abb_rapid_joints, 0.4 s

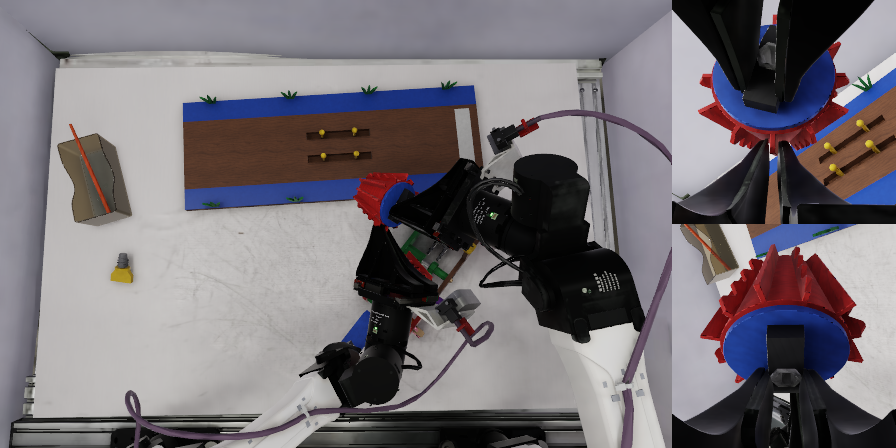R joints 12 101 103 -51 -29 51, 403 -107 271, 46 60 -65, -24 -62 -75, 17. L joints -62 118 74 60 -52 56, 378 -80 242, 97 -15 17, 0 -73 -69, 3. Camera 310 -6 841, 13 -1 -99, 0 -100 1
T_ROB_R: MoveAbsJ [12.4,101.4,103.1,-50.9,-29.4,50.6], vmax, fine, tool0;
T_ROB_R: g_MoveTo 16.7;
T_ROB_L: MoveAbsJ [-61.9,118.3,74.2,59.8,-51.9,56.3], vmax, fine, tool0;
T_ROB_L: g_MoveTo 2.7;

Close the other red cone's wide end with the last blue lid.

T_ROB_R: MoveAbsJ [11.0,98.3,96.0,-46.6,-31.0,86.0], vmax, fine, tool0;
T_ROB_R: g_MoveTo 0.0;
T_ROB_L: MoveAbsJ [-61.9,118.3,74.2,59.8,-51.9,56.2], vmax, fine, tool0;
T_ROB_L: g_MoveTo 0.0;
